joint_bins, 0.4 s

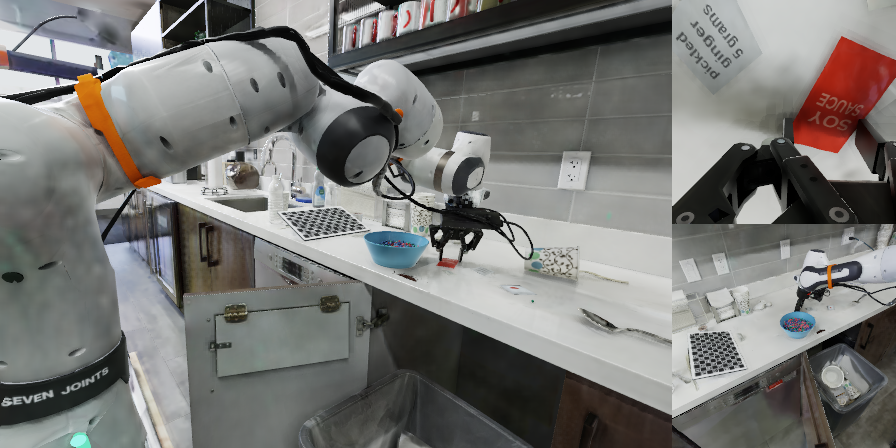R joints -16 66 32 -52 -21 125 -36, 839 38 12, 19 18 -97, -65 76 2, 50. Camera 14 -430 290, 63 74 -21, 77 -64 3

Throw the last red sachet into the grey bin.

128 129 128 129 128 128 127 131
